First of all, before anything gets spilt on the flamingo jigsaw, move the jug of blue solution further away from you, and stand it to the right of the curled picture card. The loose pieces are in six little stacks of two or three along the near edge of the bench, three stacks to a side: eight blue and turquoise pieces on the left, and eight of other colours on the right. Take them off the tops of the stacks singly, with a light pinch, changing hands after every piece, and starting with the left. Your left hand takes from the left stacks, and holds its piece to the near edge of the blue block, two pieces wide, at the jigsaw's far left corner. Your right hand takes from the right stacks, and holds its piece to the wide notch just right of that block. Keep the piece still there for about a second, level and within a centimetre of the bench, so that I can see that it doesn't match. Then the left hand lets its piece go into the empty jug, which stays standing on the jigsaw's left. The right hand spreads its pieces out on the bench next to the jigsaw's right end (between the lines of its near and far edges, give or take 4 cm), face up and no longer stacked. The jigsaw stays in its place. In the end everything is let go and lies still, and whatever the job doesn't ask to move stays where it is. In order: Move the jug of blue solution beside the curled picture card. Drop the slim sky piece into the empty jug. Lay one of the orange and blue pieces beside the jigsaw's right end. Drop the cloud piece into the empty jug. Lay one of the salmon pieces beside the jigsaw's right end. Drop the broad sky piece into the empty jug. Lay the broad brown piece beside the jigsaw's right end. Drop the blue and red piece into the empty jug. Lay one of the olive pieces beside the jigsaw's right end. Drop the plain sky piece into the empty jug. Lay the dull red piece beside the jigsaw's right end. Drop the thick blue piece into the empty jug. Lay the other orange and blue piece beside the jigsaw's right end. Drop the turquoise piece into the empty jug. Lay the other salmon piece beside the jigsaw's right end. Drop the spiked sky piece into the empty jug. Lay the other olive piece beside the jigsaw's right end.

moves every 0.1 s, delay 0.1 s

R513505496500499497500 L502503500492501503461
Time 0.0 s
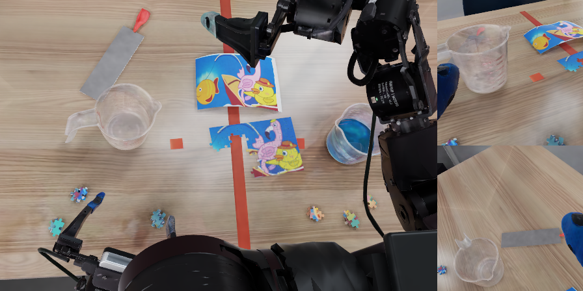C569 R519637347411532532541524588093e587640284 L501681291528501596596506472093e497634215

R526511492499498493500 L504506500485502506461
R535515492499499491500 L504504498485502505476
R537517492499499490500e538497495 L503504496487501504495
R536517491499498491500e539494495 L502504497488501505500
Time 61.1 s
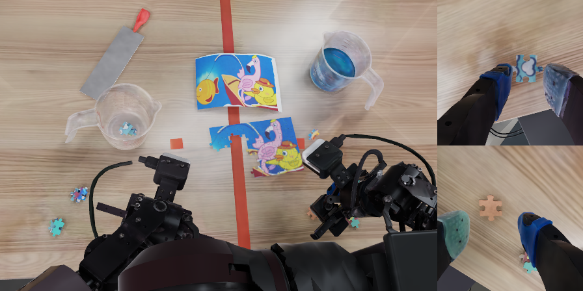C569 R575704298485598515571500570033e621635257 L508705288506598519596500473022e471633242

R500500493 L500499502
R500500495
hold
hold
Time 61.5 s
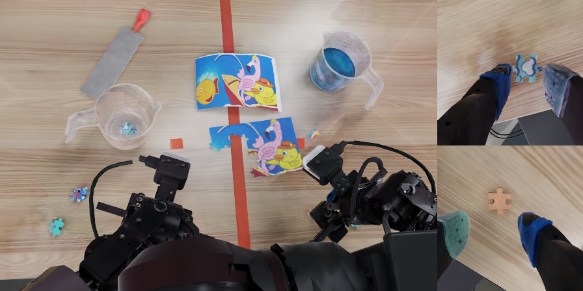C569 R574704296485598516573500569033e622635255 L508705288506598519596500473022e471633242

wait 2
R502505500 L507500508500505500500
R502510499 L514501516500510500500
R503515497 L520500527501514500500
R501516496 L522500533502516500500
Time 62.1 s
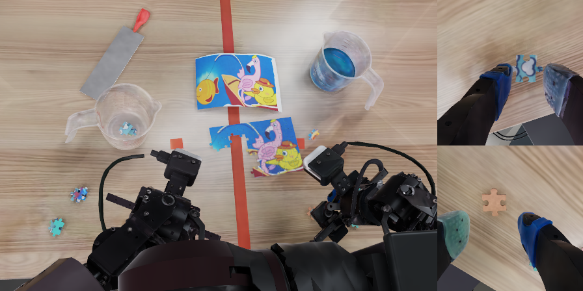C569 R575706296485597517573499568033e622635255 L512705291508598518593499464022e473636245

R500511497 L515499525502510500500
R499509498 L515499525502510500500
R498509499 L520501526500515500500
R498507499 L517499524501511500500
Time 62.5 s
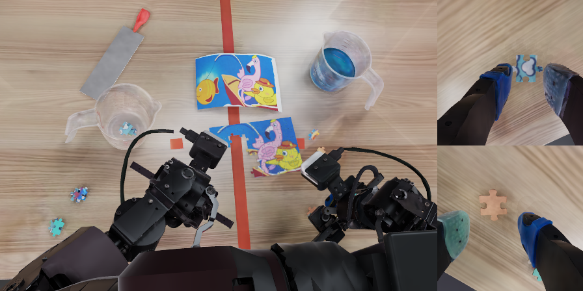C569 R576711295485597516573500568033e620636255 L519706299512598516585499447022e478640253

R498505500 L517498527502511500500
R498505500 L520500527501516500500
R499505500 L516499524502511500500
R499502500 L515498524502509501500
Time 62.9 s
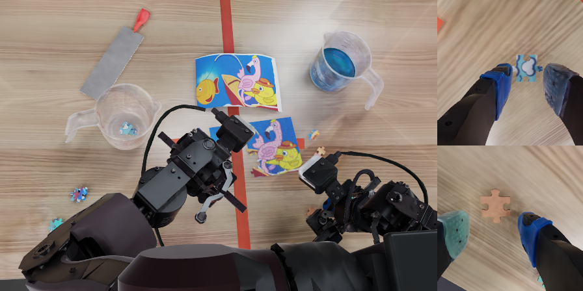C569 R576713295485598516573500568033e619636255 L527706308515598514574498433022e483642263

L516500522501511501500
R500502499 L516498523501510500500
L509498516501506500500
L506501513
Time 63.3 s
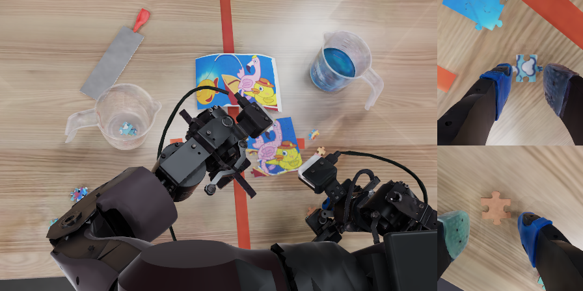C569 R575713295485598516573500569033e619637255 L533707315516598512564499423022e489642270

L506505511
L507505511
L506503510
L505502508
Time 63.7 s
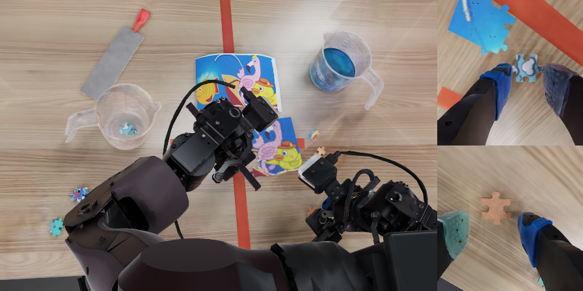C569 R575713295485598516573500569033e619637255 L535709317516598512564498423022e492642273

L503503507
L502505505
L501506505
L501505504
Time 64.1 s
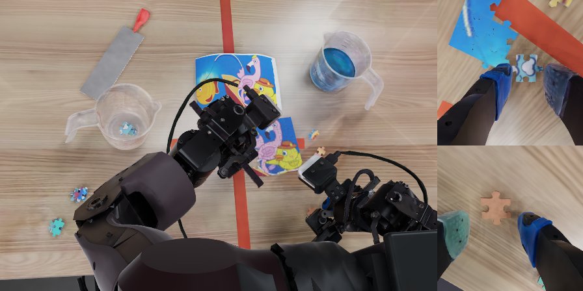C569 R575713295485598516573500569033e619637255 L536711319516598512564499423022e494642274

L500501504
L499499503
L499499503
L499499503
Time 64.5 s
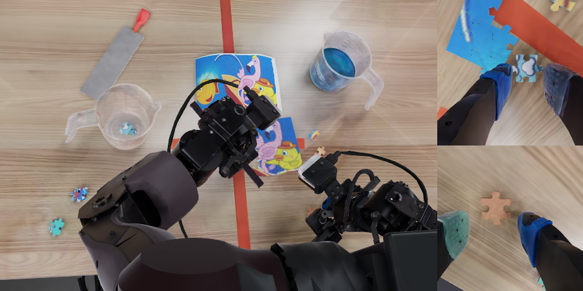C569 R575713295485598516573500569033e619637255 L537712319516598512564499423022e495643275

L499499503
L499499502
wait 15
L496489501500499500500
L492478502
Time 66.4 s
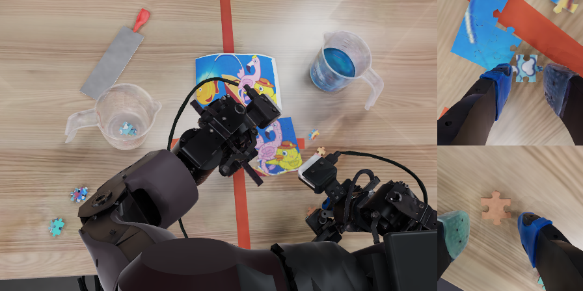C569 R575713295485598516573500569033e619637255 L537712320516598512563499423022e495642275

L484472504501497500500
L476472506501495500500
L478478505501496500500
L477478506501496501500
